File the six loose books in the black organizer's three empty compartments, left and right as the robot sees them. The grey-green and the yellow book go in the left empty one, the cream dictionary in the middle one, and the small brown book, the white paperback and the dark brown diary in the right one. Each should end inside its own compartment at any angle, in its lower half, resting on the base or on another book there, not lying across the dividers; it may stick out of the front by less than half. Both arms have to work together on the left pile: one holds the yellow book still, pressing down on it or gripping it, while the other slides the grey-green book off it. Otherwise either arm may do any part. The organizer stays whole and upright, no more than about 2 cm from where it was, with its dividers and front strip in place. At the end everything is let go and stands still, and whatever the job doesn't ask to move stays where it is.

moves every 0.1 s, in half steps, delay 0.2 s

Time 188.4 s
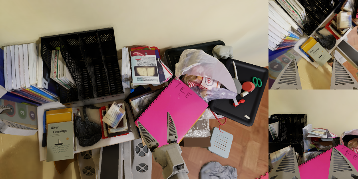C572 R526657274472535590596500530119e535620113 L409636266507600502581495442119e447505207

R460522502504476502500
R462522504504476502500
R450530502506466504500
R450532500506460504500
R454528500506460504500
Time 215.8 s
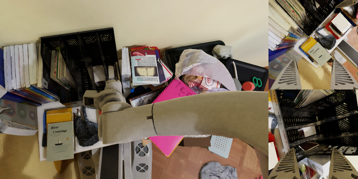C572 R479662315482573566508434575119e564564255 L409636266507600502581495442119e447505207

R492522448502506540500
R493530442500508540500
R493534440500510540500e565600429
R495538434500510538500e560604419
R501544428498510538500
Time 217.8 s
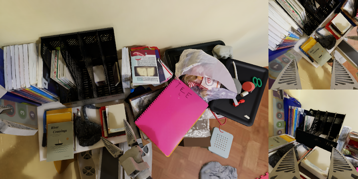C572 R484678264444520581579482559119e601612195 L409636266507600502581495442119e447505207

R517522477495504512500
R510518490498504508500
R510516496500504508500e493520472
R512520493498504508500e493520468
R511524482496502506500
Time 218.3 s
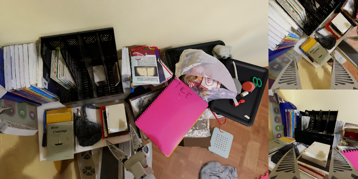C572 R489684260446517582583493556119e600616190 L409636266507600502581495442119e447505207

R506518490498502504500
R504510498500502504500
R504508500500502504500e495512474
R506508500500502504500e495512468
R509522484496502502500
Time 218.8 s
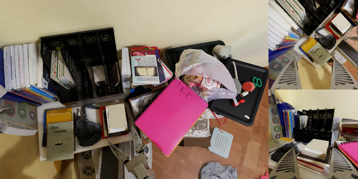C572 R491687258447515583584498554119e598620186 L409636266507600502581495442119e447505207

R506516492
R502504502
R502500504e499502488
R502498506e501502488
R500506496
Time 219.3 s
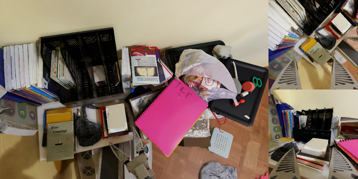C572 R492688258448514584585499553119e598622181 L409636266507600502581495442119e447505207

hold
hold
hold
hold
hold
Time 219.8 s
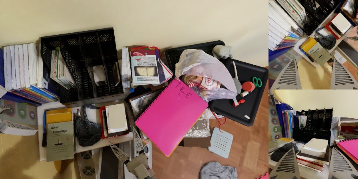C572 R492689257448515584585500553119e598622180 L409636266507600502581495442119e447505207

hold
hold
R496504508
R491508516
R483514529
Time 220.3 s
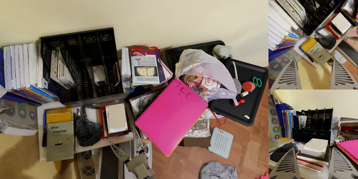C572 R492689258448515584585500553119e597623180 L409636266507600502581495442119e447505207

R478518541e482530495
R476514539e480528489
R481526515
R485518513
R489506516
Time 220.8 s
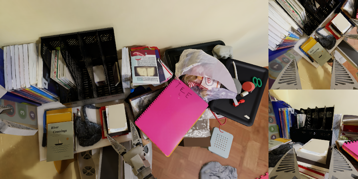C572 R488693266448515584585500553119e594627180 L409636266507600502581495442119e447505207

R493500514e493510488
R496500510e495508484
R498510492496500502460
R498506496498500502460
R500500500500500500460
